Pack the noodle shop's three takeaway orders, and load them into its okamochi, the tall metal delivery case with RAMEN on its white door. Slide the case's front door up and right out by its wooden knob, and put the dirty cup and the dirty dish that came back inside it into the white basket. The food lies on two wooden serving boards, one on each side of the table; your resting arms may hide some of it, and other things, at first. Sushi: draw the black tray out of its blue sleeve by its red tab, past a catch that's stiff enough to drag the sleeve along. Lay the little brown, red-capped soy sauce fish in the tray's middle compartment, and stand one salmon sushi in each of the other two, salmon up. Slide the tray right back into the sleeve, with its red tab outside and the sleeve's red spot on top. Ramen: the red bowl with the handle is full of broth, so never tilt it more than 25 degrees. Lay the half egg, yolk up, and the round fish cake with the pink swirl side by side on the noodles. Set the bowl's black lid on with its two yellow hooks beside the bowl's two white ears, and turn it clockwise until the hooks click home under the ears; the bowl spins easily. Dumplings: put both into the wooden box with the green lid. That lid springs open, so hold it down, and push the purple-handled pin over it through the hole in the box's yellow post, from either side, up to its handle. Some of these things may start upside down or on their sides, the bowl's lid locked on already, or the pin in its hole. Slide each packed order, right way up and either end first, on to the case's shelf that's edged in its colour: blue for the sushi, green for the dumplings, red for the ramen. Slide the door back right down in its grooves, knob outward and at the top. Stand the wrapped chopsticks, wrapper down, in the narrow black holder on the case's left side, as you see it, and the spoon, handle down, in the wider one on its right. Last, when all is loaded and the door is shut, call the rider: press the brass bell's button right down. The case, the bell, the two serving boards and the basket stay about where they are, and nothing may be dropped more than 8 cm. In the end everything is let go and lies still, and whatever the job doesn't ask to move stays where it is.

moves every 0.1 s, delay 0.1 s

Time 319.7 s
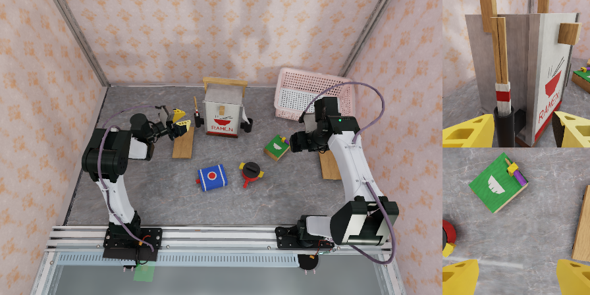C560 R575689360493593537599502514061 L470695397584501554554498416044

R510485510513493501500 L506496481493478505500
R506487509512495501500 L509490479495478505500
R498489508511494501500 L506491480495475505500
R495490508510495501500 L503497480493476505500
R496490508509496501500 L506494481495475505500
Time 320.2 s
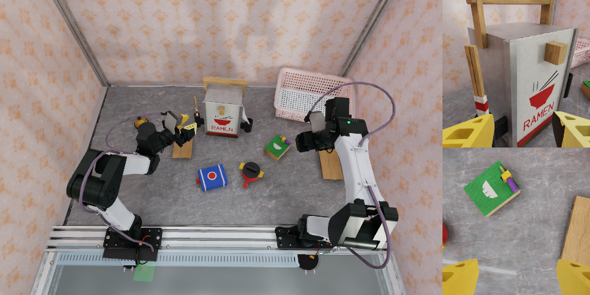C560 R579688360492591540598501517061 L477688385571506570570496429044

R496490508509497501500 L506494485495471505500
R496490508509498502500 L511499487494470505500
R497492507508498501500 L510500492493468505500
R498494506506499501500 L506504502493466505500
R499497505503499500500 L507499509495466504500
